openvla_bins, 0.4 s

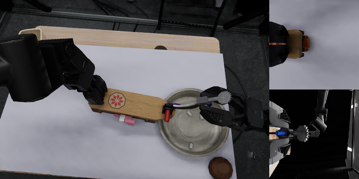R 186 33 576, -94 -27 -18, 18 -90 40, 25. L -106 20 690, 31 45 84, 20 -89 40, 4. Camera 759, 0 -41 -91

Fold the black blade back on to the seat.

128 128 127 127 128 128 52 128 128 128 128 128 128 16
